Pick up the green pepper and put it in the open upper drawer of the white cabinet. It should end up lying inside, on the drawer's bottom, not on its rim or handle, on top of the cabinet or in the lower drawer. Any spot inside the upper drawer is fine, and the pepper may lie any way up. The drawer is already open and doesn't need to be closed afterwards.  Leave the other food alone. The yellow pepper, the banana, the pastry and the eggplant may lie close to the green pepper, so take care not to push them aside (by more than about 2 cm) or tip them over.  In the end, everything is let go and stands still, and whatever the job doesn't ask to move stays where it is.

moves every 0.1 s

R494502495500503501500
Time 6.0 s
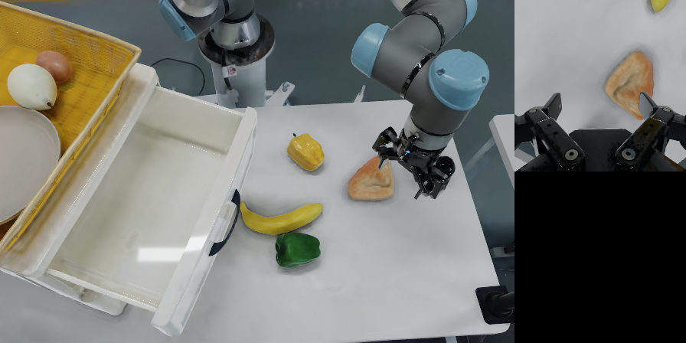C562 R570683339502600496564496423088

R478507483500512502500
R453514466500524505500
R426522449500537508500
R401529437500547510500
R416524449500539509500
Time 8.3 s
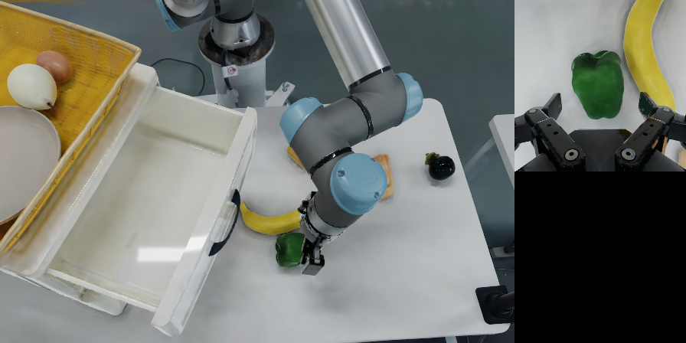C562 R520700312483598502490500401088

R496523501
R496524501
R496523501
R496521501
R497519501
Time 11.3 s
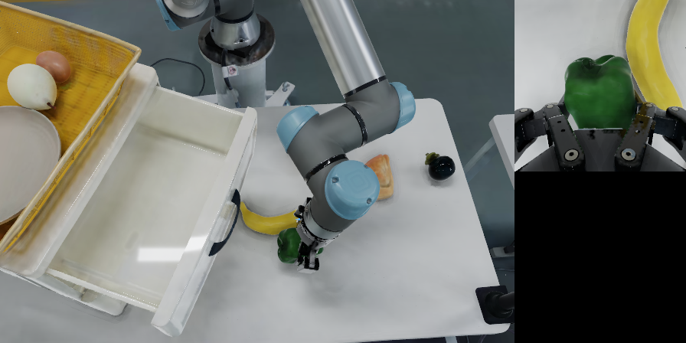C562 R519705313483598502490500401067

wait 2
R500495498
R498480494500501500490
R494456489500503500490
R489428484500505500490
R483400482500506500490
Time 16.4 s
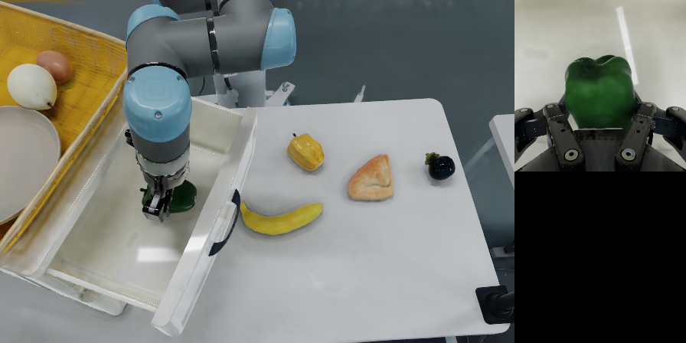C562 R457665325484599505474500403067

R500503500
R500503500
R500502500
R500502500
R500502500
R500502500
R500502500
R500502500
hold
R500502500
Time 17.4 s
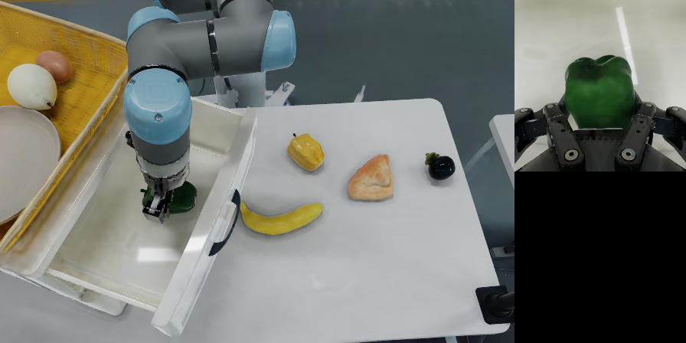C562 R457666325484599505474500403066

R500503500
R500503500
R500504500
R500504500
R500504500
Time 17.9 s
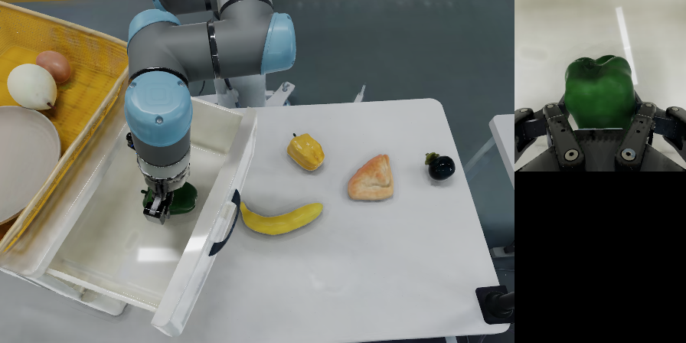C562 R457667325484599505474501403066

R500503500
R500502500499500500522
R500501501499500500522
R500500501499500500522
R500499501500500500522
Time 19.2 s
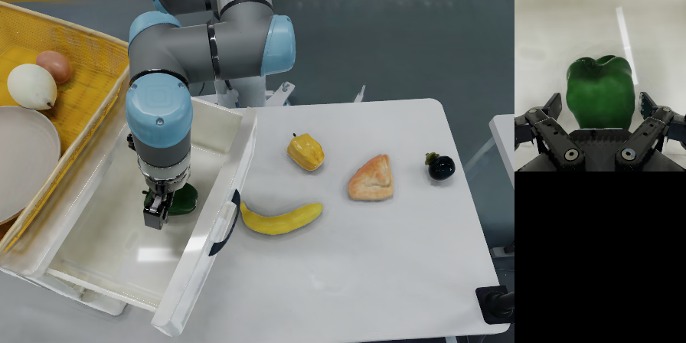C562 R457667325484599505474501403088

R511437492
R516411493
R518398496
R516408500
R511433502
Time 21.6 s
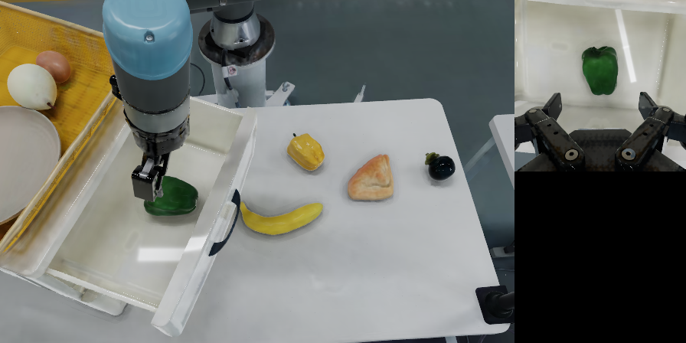C562 R462636323484599505474500403088

hold
hold
hold
hold
hold
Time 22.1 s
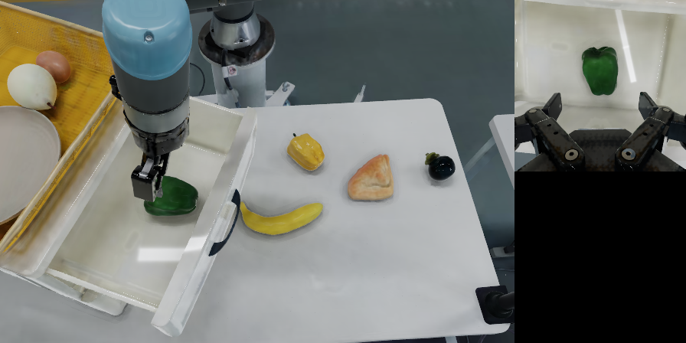C562 R462636323484599505474500403088

hold
hold
hold
hold
hold
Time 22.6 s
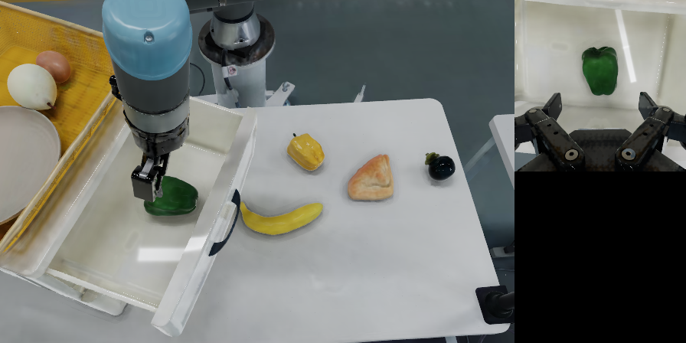C562 R462636323484599505474500403088

done
